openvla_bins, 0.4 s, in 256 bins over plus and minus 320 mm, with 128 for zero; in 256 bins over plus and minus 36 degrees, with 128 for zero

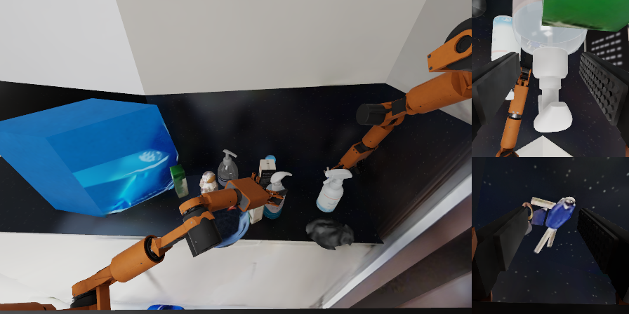R 389 71 856, -8 56 83, -89 33 -31, 48. L 127 90 698, 66 -3 75, -64 -54 54, 55. Base. Camera 701, 1 -71 -70

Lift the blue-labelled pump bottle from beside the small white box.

128 128 128 128 128 128 167 128 128 128 128 128 128 118 128 128 128
